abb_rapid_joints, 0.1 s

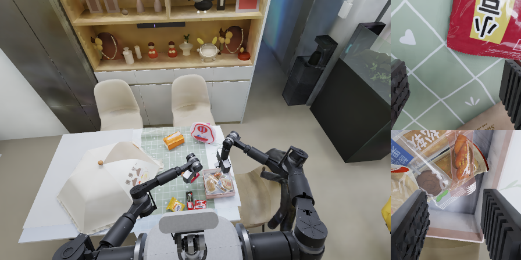R joints -24 70 21 -74 67 93 -51, 539 -219 135, -1 5 -100, 98 18 0, 31. L joints 25 112 -12 -45 -57 89 -114, 517 -14 70, 1 1 -100, 76 -64 0, 54. Camera -103 -16 1342, 64 -4 -77, -9 -100 -2
T_ROB_R: MoveAbsJ [-24.1,70.0,21.1,-74.1,66.7,93.1,-51.3], vmax, fine, tool0;
T_ROB_R: g_MoveTo 31.2;
T_ROB_L: MoveAbsJ [25.5,111.6,-12.5,-45.2,-56.7,88.6,-114.5], vmax, fine, tool0;
T_ROB_L: g_MoveTo 53.5;

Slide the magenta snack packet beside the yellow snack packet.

T_ROB_R: MoveAbsJ [-24.6,69.7,21.0,-74.7,66.6,92.6,-50.8], vmax, fine, tool0;
T_ROB_R: g_MoveTo 30.6;
T_ROB_L: MoveAbsJ [20.8,111.2,-9.2,-38.6,-60.4,84.6,-105.3], vmax, fine, tool0;
T_ROB_L: g_MoveTo 51.7;
